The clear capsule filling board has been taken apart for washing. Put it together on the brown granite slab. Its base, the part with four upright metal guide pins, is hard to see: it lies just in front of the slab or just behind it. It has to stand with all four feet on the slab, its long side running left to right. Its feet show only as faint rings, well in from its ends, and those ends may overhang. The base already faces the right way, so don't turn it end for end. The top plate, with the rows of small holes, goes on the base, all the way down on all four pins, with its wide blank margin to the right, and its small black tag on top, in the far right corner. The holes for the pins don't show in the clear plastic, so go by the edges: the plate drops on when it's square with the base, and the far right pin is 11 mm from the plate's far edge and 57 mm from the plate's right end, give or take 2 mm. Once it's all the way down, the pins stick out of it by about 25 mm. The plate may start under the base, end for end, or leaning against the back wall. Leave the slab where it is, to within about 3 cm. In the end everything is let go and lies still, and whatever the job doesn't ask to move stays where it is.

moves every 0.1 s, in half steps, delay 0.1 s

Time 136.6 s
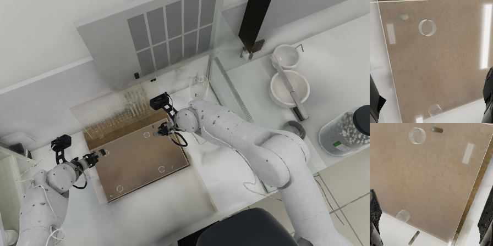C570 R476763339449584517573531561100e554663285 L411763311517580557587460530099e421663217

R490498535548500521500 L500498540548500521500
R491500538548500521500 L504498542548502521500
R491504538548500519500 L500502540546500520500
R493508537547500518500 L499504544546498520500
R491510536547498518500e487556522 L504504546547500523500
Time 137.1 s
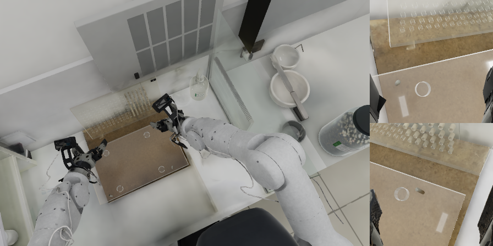C570 R471759352434554552568514572100e551665285 L410759324503547588594469513099e421668219

R490514539539500515500e495566529 L499508548540500519500
R486510547531502515500 L494512548531500515500
R484506546520500510500 L488512543518500509500
R487512540510500503500 L486516538507500504500
R489506522 L489508522
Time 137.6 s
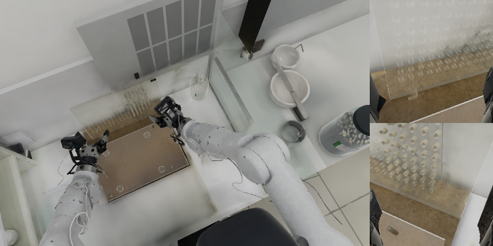C570 R468761363429530564567501574100e548678289 L409760337499520598598479506099e422683227

R496502507e505508507 L496504507
Re508502506
R502498505
R501498503
hold
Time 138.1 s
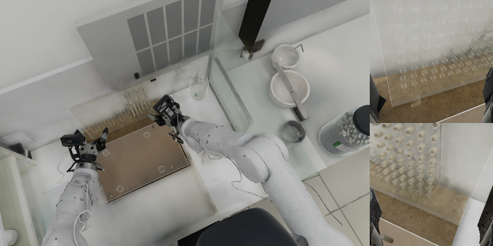C570 R467762364428529564567501575100e549682290 L408761338498519598598480506099e423686229

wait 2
R493502519 L492504516
R485508535 L484510532
R486510533 L486508533
R490512526 L488508525
R494508513 L493504514
R498504504 L496502503e509500509
